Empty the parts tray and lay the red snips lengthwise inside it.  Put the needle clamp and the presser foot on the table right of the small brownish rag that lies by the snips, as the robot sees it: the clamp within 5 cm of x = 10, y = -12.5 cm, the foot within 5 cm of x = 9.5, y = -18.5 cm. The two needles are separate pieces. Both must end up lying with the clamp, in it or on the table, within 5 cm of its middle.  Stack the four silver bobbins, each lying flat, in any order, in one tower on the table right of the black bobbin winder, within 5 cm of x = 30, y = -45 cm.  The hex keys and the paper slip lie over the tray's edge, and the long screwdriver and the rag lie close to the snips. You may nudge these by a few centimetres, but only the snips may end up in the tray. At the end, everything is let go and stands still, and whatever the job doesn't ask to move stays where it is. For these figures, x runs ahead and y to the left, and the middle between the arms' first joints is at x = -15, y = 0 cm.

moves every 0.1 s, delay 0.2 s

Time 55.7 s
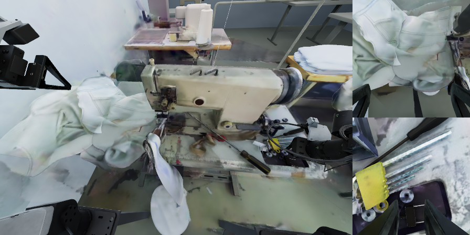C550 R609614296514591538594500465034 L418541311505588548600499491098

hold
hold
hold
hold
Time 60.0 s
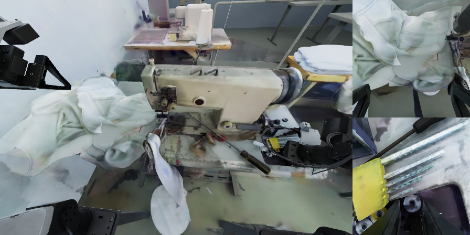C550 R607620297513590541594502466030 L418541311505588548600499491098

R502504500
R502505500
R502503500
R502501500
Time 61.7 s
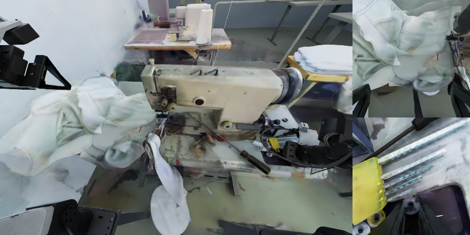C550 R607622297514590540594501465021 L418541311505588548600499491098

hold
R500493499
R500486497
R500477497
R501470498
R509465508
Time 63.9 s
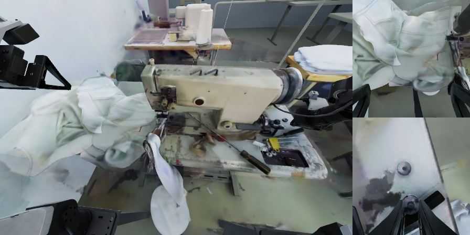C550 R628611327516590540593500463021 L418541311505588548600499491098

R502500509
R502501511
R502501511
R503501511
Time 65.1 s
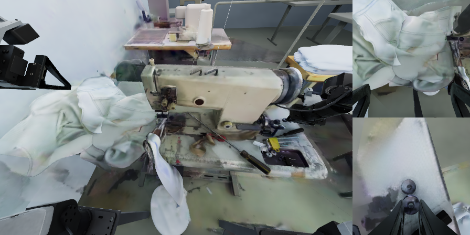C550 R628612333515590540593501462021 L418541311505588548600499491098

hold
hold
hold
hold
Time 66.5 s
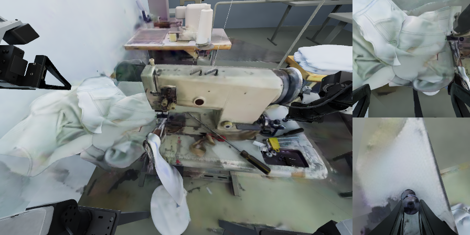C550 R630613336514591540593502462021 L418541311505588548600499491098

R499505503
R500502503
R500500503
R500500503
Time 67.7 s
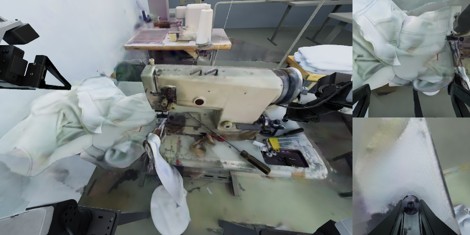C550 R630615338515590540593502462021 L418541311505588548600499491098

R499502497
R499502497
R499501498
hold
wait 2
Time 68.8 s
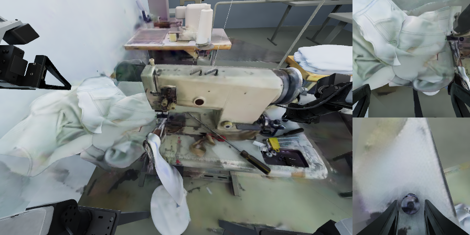C550 R629616337515591539592502462034 L418541311505588548600499491098

hold
R500492500
R500485500
R500478501
R502469503
R501461502503500498500
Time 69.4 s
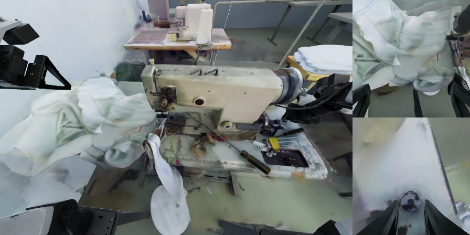C550 R629616336514592537592502461034 L418541311505588548600499491098

R500457498503500498500
R494464484503500498500
R490473472503501498500
R486484462
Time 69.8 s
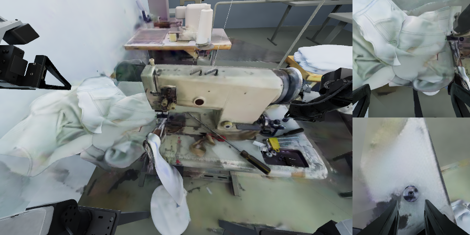C550 R628608335515591538592501461034 L418541311505588548600499491098

R484492459
R486493463503501499500
R487492464504502498500
R493490477504502498500
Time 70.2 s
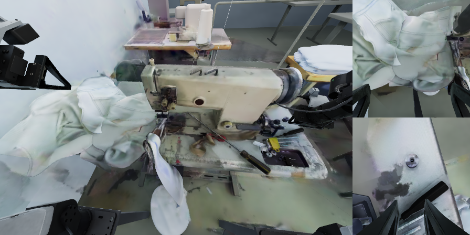C550 R621607321514592536592501461034 L418541311505588548600499491098

R489491480504502498500
R484494480504502498500
R476499471503502499500
R481497479503501499500
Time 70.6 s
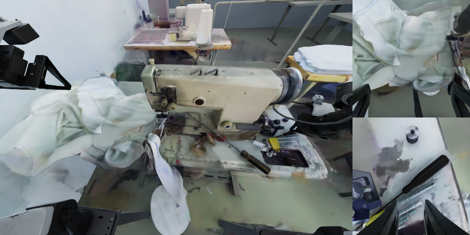C550 R616606311515592537591501460034 L418541311505588548600499491098

R480496485504502498500
R476498487503502498500
R468502481502502498500
R477500486502503499500
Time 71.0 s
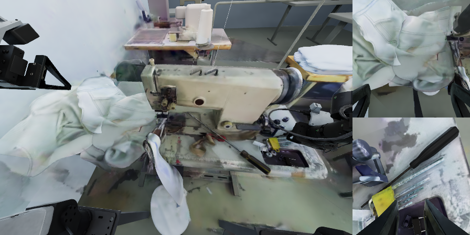C550 R607607304515592537592501460034 L418541311505588548600499491098

R481502487503504499500
R483503489503505499500
R480505487502504499500
R483502491502503499500
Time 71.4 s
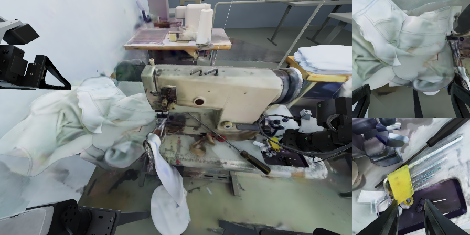C550 R598609298516591537592501460034 L418541311505588548600499491098

R488500494503504499500
R494499497503504499500
R498502498502503499500
R500504500502503499500
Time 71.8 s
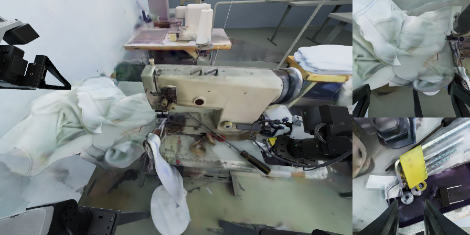C550 R592611295516592537591501459034 L418541311505588548600499491098

R499506501502502499500
R499507501
R499508501
R499508501
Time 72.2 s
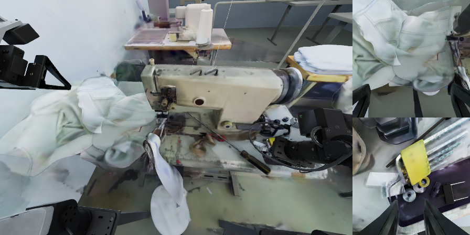C550 R591613295517591537591501458034 L418541311505588548600499491098

R500507501
R501504502
R502501502
R502500502
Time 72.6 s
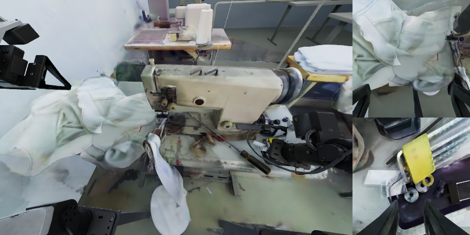C550 R590615294517591538590501457034 L418541311505588548600499491098

R502501501
R502501501
hold
hold
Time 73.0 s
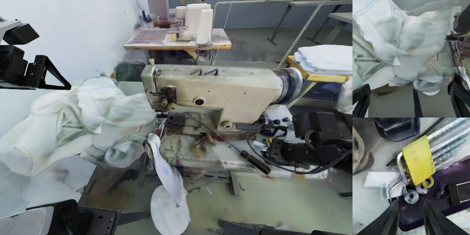C550 R590615295517591538590501457034 L418541311505588548600499491098

hold
hold
R499505498500500499495
R498510496500500500495
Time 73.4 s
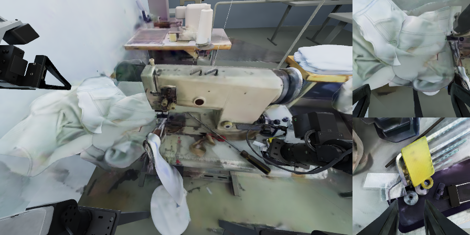C550 R591615295518591539590501457034 L418541311505588548600499491098

R498510496500500500492
R499509499501500500495
R499506502
R499505503
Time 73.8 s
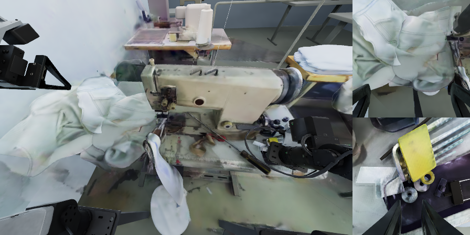C550 R590618293518591537590500457025 L418541311505588548600499491098

R500505503
R501506505
R501505504
R501504505
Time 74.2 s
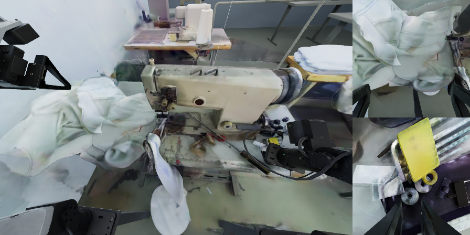C550 R590621293518591538590500457025 L418541311505588548600499491098

R502502507
R502501506
R502499505
R502499503
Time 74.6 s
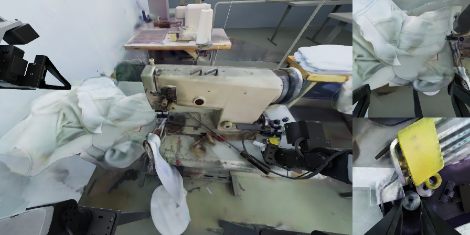C550 R590622294518590539590500457025 L418541311505588548600499491098

R501499502
R501499502
R501499501
R501499501
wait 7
R500499501500500500495
R500499501500500500495
R500499501500500500492
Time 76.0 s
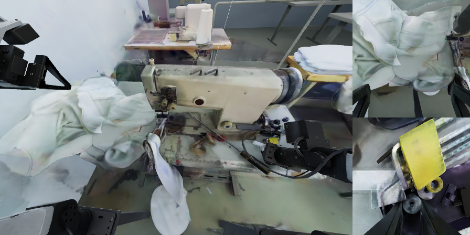C550 R590622295518590539590500457023 L418541311505588548600499491098

R500499501500500500492
R500499501500500500492
R500499501500500500495
R500500500500500500506
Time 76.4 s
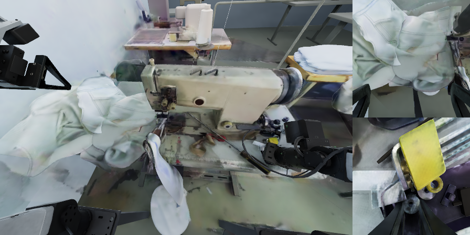C550 R590622295518590539590500457021 L418541311505588548600499491098

hold
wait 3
R499496495
R499493491
R499477492500498500500
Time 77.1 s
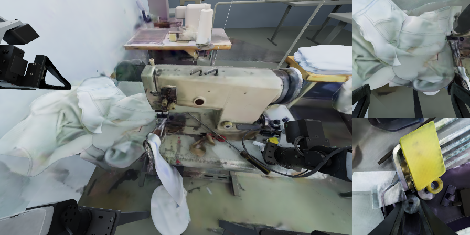C550 R590622295518591538590500457021 L418541311505588548600499491098

R499464494501497500500
R511465502500495500500
R524472509499493500500
R529484509496492500500
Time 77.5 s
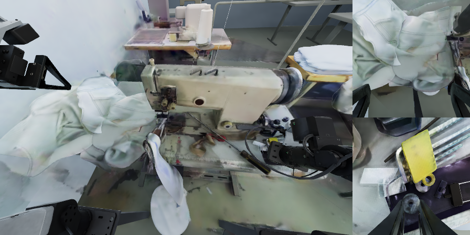C550 R591612295518589542591501459021 L418541311505588548600499491098

R528494511496489501500
R528498515497487501500
R531499519499486501500
R521498516500488500500
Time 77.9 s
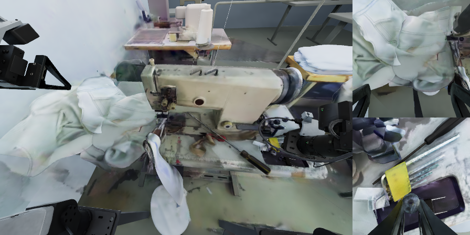C550 R603609299516591539593500462021 L418541311505588548600499491098

R520496520502488500500
R523495523502488500500
R530496528502488501500
R523497520502491500500
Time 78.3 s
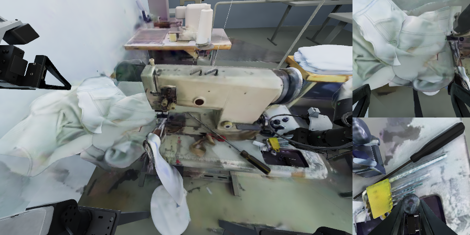C550 R612609304512591539596500471021 L418541311505588548600499491098

R517498523501490501500
R514499527501490501500
R520499536501489501500
R513499526501492501500
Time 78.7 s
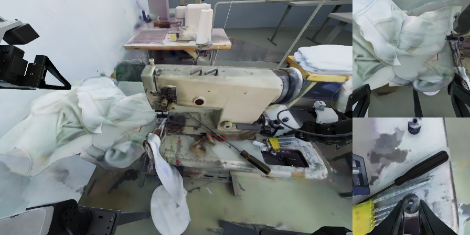C550 R621608312510591541598500478021 L418541311505588548600499491098

R509501523500493502500
R504503521500493502500
R505504524500493502500
R503504522500494502500
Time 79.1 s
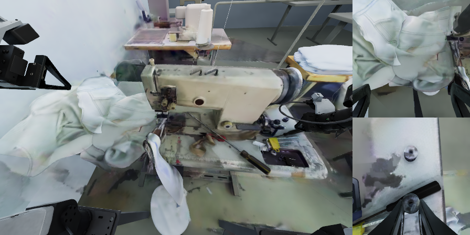C550 R627608322507590542599499485021 L418541311505588548600499491098

R501503518499495502500
R499502511499496502500
R497503509500496502500
R495504508500496503500
